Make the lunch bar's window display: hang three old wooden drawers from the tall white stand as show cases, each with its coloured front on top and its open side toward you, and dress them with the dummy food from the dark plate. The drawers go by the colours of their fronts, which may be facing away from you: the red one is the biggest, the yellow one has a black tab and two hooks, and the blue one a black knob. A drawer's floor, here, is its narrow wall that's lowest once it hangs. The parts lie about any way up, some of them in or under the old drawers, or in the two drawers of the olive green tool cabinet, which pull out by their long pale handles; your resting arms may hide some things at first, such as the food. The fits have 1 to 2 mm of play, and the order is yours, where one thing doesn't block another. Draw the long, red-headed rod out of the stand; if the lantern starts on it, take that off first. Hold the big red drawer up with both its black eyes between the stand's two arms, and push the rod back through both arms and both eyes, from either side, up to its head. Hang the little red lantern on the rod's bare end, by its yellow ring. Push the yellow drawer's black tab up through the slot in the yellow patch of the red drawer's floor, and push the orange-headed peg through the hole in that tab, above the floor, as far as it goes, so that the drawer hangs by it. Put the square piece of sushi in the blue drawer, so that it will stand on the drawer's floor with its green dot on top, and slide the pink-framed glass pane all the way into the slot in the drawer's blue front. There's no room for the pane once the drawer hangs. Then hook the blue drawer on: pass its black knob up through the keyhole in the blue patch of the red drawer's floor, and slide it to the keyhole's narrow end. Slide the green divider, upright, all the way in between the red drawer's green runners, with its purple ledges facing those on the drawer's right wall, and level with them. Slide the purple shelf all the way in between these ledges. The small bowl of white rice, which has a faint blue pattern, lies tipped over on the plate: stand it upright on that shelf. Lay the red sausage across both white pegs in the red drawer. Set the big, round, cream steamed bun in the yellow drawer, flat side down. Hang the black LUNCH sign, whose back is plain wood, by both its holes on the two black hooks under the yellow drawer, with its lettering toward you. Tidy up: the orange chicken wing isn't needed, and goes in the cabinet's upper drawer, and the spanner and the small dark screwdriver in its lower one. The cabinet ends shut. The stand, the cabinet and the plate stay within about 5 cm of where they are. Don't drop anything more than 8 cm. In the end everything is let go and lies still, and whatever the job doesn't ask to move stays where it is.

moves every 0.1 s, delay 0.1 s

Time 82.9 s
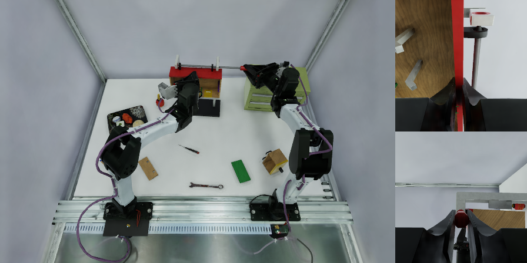C559 R554657421445499584501600503018 L496663418482505598502400505008

R494500498 L502500501
R494501498 L502500501
R494501498 L503500501
R495501498 L503499500
R495501498 L503500500
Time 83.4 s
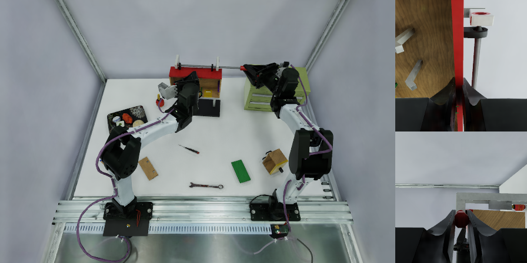C559 R554657421446499584501600503018 L496663418481505598502400505008

R496500498 L502500501
R496501498
R497500498
R497500498
R498500499
R498500499
R498500499
R498500499
R498500499
R498500499
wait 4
R500500499
R502500499
R505500499
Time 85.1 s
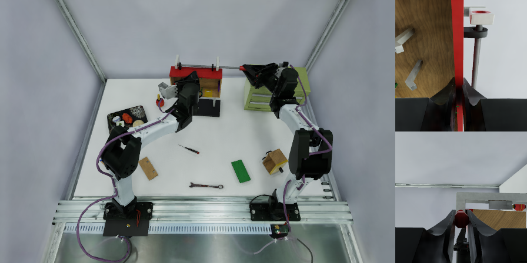C559 R553657421445498584501600503018 L497663418482504598502400505008

R508500500501500500490
R511500500
R513500501500502500490
R514500502
R513500502
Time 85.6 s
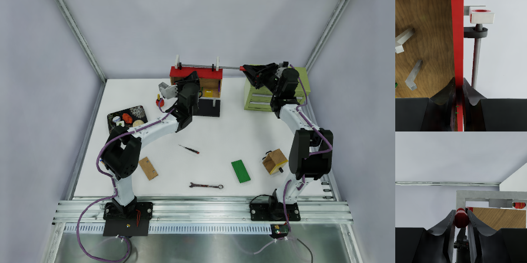C559 R553657421444498583501600503018 L497663418482504598502400505008

R510500502
R508500502
R506500503
R505500503
R507500503500503500490
R508500503500504500490
R508500503500503500490
R508500503500503500490
R508500503500504500490
R508500503500503500490
R507500503500503500490
R506500503500503500490
R505500503
R505500502
R504500502
R504500502
R504500502
R504500502
R503500502
R503500502
R503500502
R503500501
R502500501
R502500501
R502500501
R502500501
R502500501
R502500501
R502500501
R502500501
R502500501
hold
R501500500
R500500499
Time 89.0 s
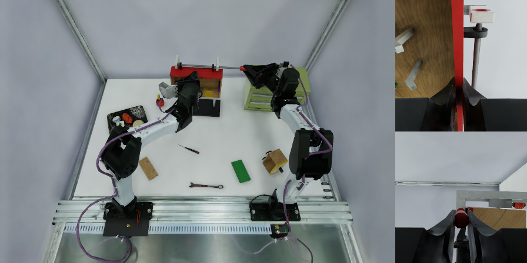C559 R554657421444498583501600503018 L497663418483504598503400505008

R498500499
R495500499
R492500499
R491500499
R490500499
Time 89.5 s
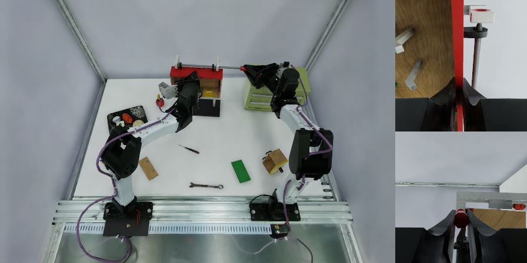C559 R554657421445498583501600503018 L497663418483504598503400505008

R491500499
R492500499
R493500499
R492500499
R493500498
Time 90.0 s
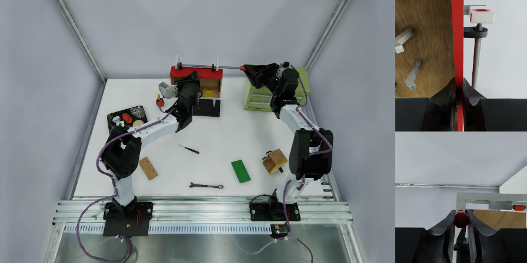C559 R554657421446498584501600503018 L497663418483504598503400505008

R493500498
R494500498
R494500498
R494500497
R495500497
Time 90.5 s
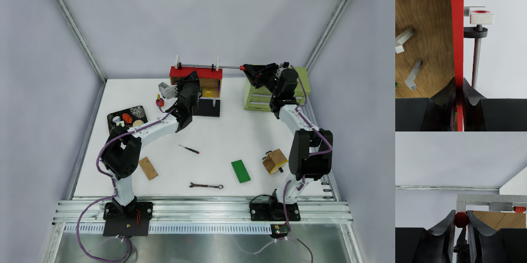C559 R553657422447498585501600503018 L497663418482504598502400505008

R495500497
R496500497
R496500497
R496500497
R496500497
R496500498
R497500498
R497500498
R497500498
R497500498
R498500498
R497500498
R497500498
R498500498
R498500498
R498500498
R498500499
R498500499
R498500499
R498499499
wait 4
R496500500 L502500500
R494499501500500500490 L503500500500501500494
R485499502 L502500500
R477499503
